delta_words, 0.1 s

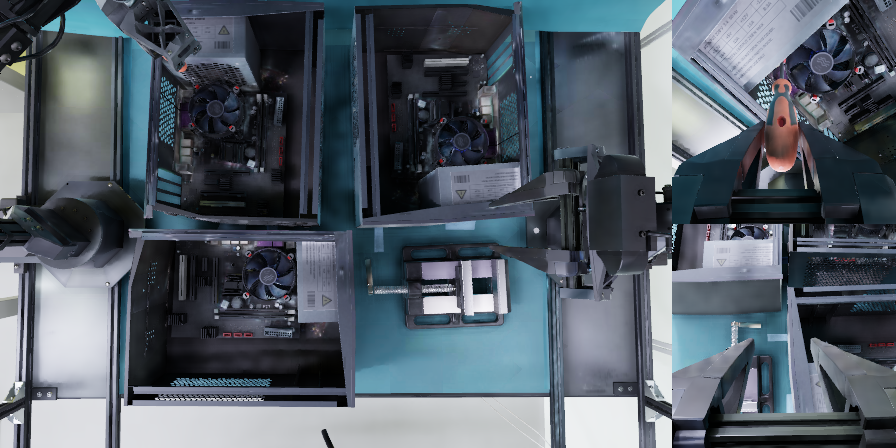R 199 473 20, -71 70 -1, -1 0 100, 42. L -238 589 283, -4 100 -1, 73 2 -68, 22. Camera 830, 2 100 5, 100 -2 0

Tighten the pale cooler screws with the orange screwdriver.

R right 0 tipaway 0 open 1 L right 2 up 16 away 1 tipaway 0 close 22
